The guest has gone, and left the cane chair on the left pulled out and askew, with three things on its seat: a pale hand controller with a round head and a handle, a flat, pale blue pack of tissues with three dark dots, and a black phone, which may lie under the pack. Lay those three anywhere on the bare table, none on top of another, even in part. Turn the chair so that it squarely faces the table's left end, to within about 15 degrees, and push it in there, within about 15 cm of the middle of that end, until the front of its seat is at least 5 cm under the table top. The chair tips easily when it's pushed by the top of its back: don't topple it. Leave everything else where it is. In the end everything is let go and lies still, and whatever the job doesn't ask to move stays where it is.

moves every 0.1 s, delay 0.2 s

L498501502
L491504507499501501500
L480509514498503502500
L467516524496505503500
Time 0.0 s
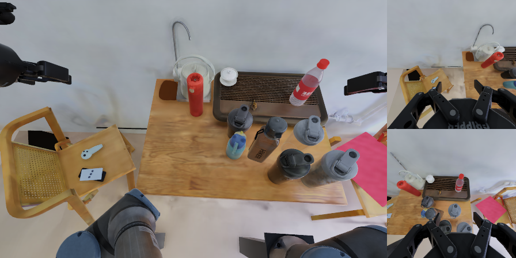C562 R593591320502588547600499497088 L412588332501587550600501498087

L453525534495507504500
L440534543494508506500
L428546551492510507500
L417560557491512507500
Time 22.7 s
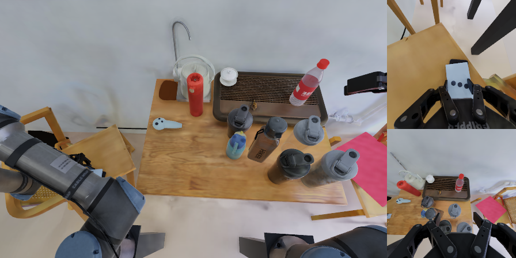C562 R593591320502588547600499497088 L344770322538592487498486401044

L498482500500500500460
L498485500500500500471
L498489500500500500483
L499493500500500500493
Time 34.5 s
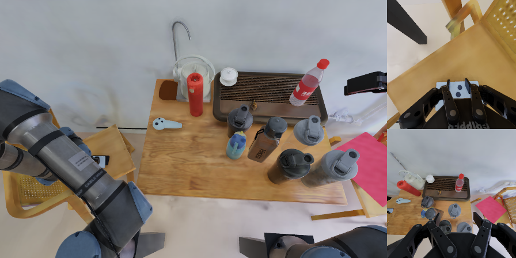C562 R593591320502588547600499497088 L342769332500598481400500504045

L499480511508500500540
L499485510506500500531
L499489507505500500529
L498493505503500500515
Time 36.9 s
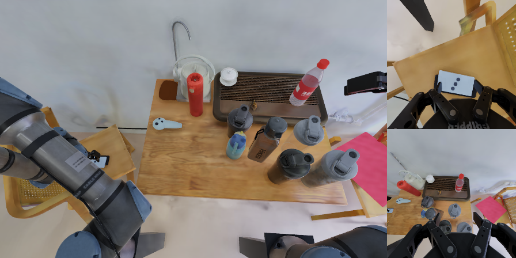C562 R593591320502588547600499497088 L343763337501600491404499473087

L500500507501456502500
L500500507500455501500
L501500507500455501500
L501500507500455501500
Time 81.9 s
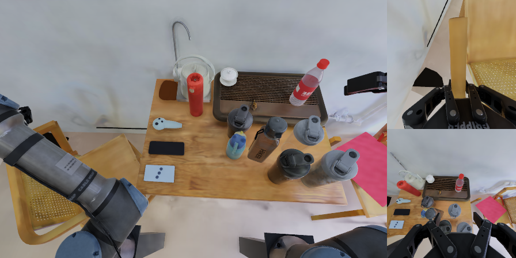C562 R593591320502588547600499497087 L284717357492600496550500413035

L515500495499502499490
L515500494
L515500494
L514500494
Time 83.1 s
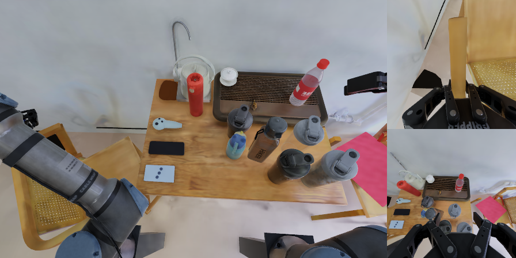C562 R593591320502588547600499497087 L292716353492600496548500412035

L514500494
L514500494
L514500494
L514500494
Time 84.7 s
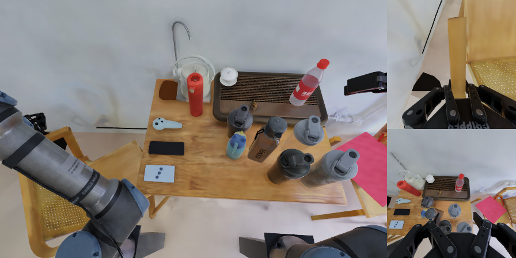C562 R593591320502588547600499497087 L304716349492600497544501410035

L524500505499505500490
L523500508500505500490
L522500511500506500490
L521500514500506500490
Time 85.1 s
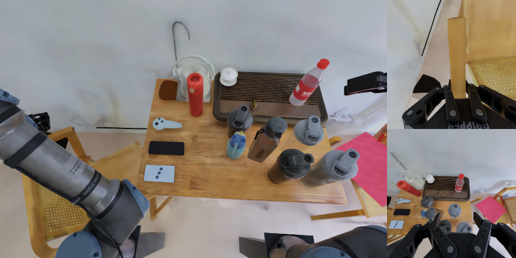C562 R593591320502588547600499497087 L309716350492600496541500409035

L520500515500506499490
L519499517500506499490
L518499517500505499490
L517499518500505500490
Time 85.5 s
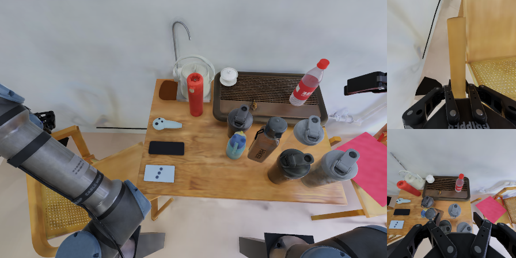C562 R593591320502588547600499497087 L313717353492600497537500407035

L516499518500505500490
L516499519500505500490
L516499519500505500490
L516499519500506500490
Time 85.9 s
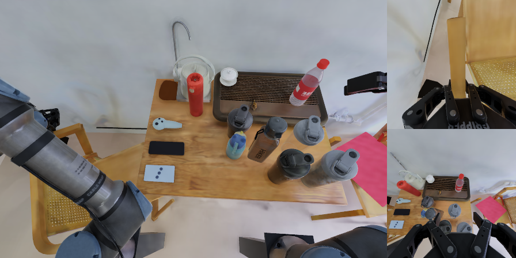C562 R593591320502588547600499497087 L317716357492600497533500406035

L515499519500506500490
L516498519500506500490
L516498519500505500490
L516498519500505500490
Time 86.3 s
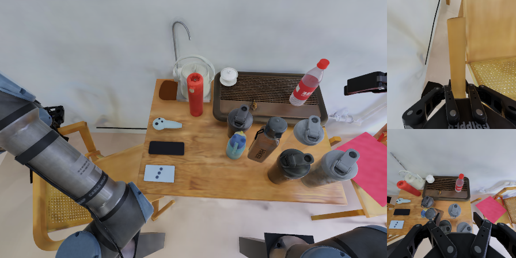C562 R593591320502588547600499497087 L321717362492600498529500404035

L515498519500505500490
L515498519500505500490
L516497519500505500490
L516497519500505500490
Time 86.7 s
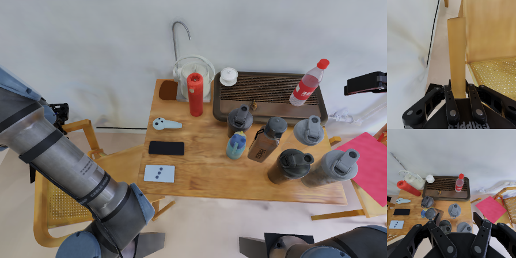C562 R593591320502588547600499497087 L325717366492600498525500403035

L516497519500505500490
L516497519500505500490
L516497519500505501490
L516496519500506501490
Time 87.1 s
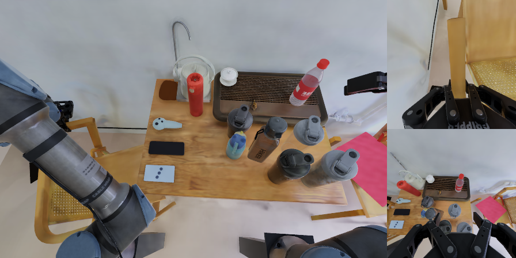C562 R593591320502588547600499497087 L330717370492600498521499402035

L515496519501506501490
L515496519501506501490
L515496519501505501490
L515496519501505501490
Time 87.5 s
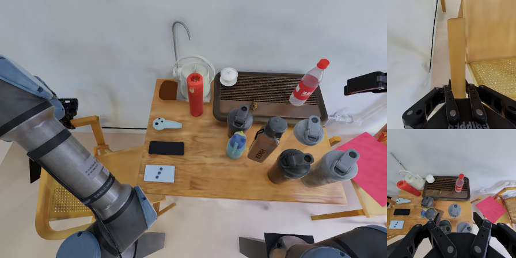C562 R593591320502588547600499497087 L334717374492600498516499401035

L514495518501505500490
L511495515501504500490
L510495514501504500490
L509495514501503501490
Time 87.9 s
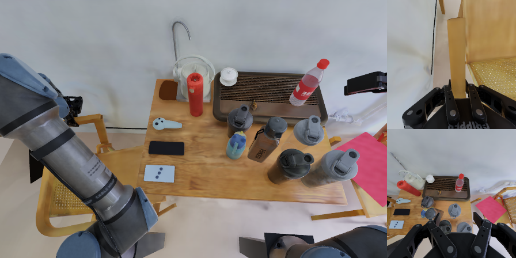C562 R593591320502588547600499497087 L338717378492600498512499401035

L509495514501503501490
L507495512
L506495511
L505495511501502501490
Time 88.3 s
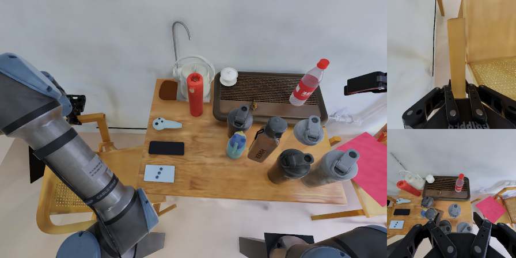C562 R593591320502588547600499497087 L341717380492600498509499400035

L505495510
L505494510501502501490
L504494510
L503494508
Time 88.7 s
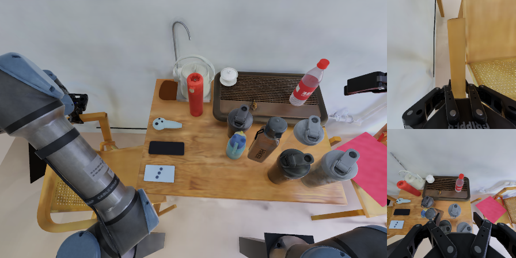C562 R593591320502588547600499497087 L343717382492600498508499400035

L502495508501502501490
L502495508
L502495507
L502495507
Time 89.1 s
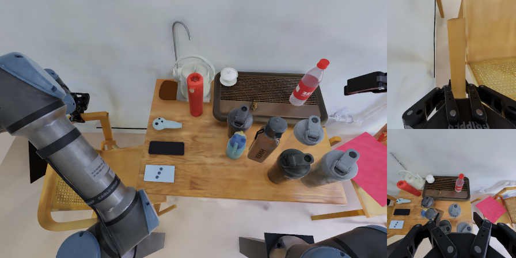C562 R593591320502588547600499497087 L344717383492600498507499400035

L501495507
L501495507501501501490
L501495507
L501495507
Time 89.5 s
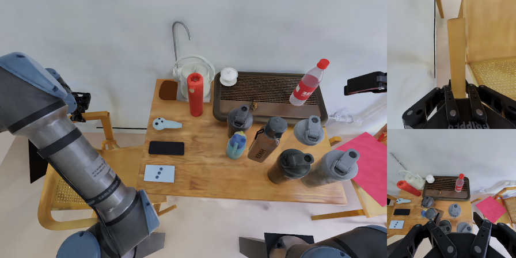C562 R593591320502588547600499497087 L345717384492600498506499400035

L501495507501501501490
L500494506
L500494506
L500494506
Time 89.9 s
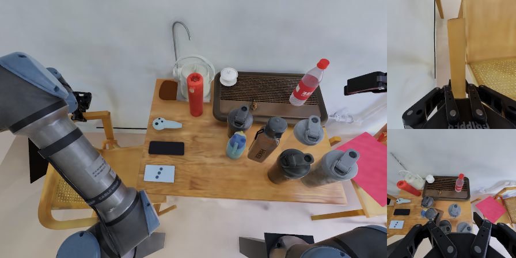C562 R593591320502588547600499497087 L346717384492600498505499400035

L500494506501501501490
L500495506
L500495506
L500495506501502501490
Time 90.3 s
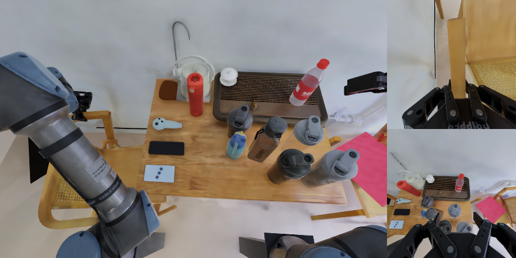C562 R593591320502588547600499497087 L347717385492600498505499400035

L500495505
L499495505
L498495504
L498495504
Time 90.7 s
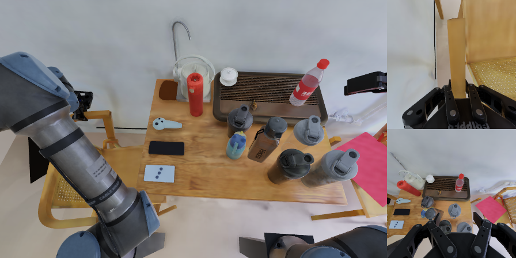C562 R593591320502588547600499497087 L347717385492600498503499400035

L498495504
L498495504
L497495504
L497495504
L497495503
L498495503
L498496503
L498496503
L498496503
L498496503
L498496503
L498496503
L498496503
L498496503
L499496504
L500496506
L504496510501501500490
L508496514501502500490
L511497517501503500490
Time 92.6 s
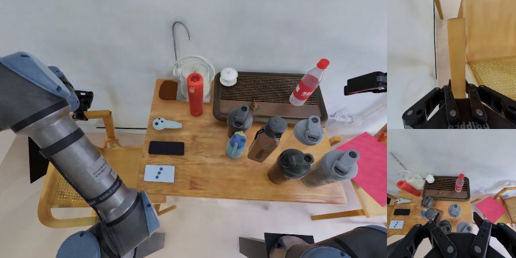C562 R593591320502588547600499497087 L348716386492600499503499400035

L513497519501504500490
L510497516501503500490
L511497517501503501490
L512497517501503501490
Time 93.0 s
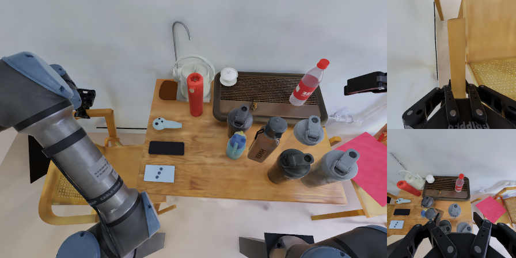C562 R593591320502588547600499497087 L351716390492600499500499400035

L513497518501504501490
L514497519501504501490
L511497516501503500490
L511497516501503500490
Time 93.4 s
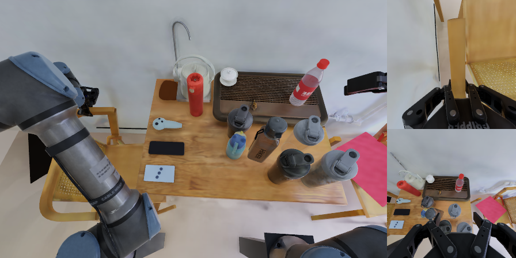C562 R593591320502588547600499497087 L354717393492600499497499400035

L512497517501503500490
L513497518501504500490
L515497519501504500490
L511497516501503500490
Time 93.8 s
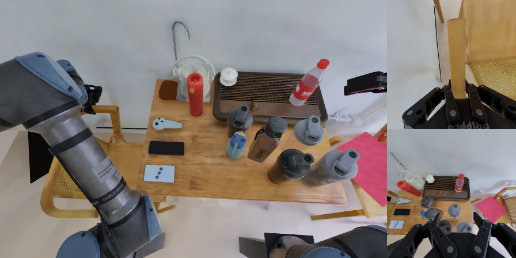C562 R593591320502588547600499497087 L357717396492600500494499400035

L512497516501503501490
L512497517501504501490
L510497514501503501490
L511497515500503501490
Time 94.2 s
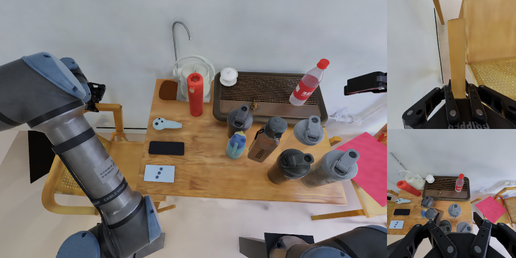C562 R593591320502588547600499497087 L360717400492600500491499400035

L512497516500503500490
L510497513
L511497515501503500490
L512497516501503500490
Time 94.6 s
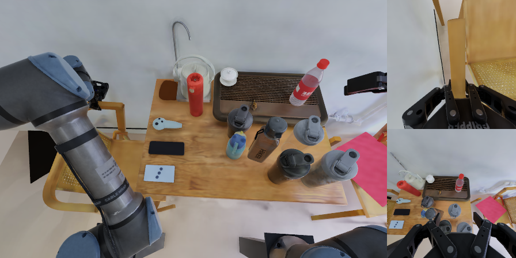C562 R593591320502588547600499497087 L363717403492600500489499401035

L510497514501503500490
L509496512
L507496510
L507497509
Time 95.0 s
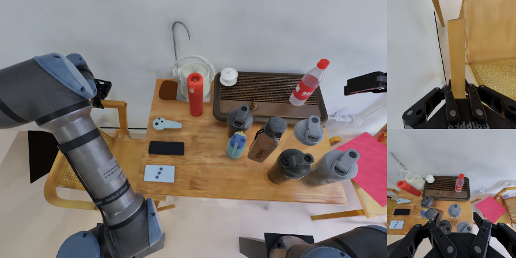C562 R593591320502588547600499497087 L366717406492600500486499401035

L506498508
L507499508
L507500508
L507500508501500501514
